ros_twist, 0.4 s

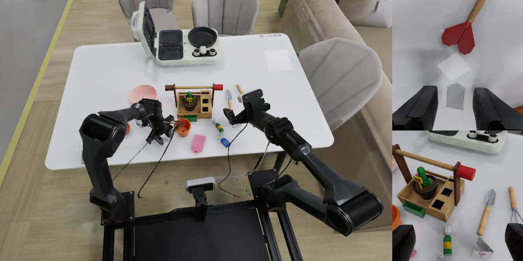R 279 -180 223, 79 32 -53, 37 -93 -1, 82. L 280 117 14, -8 -10 -99, 75 -66 1, 31. Camera -188 3 885, 50 -3 -87, -7 -100 -1

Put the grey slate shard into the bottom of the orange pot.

right_twist: {linear: {x: 0.000, y: 0.000, z: 0.000}, angular: {x: 0.00, y: 0.00, z: 0.00}}
right_gripper: {position: 0.083}
left_twist: {linear: {x: 0.000, y: 0.001, z: 0.004}, angular: {x: 0.01, y: 0.01, z: 0.00}}
left_gripper: {position: 0.028}
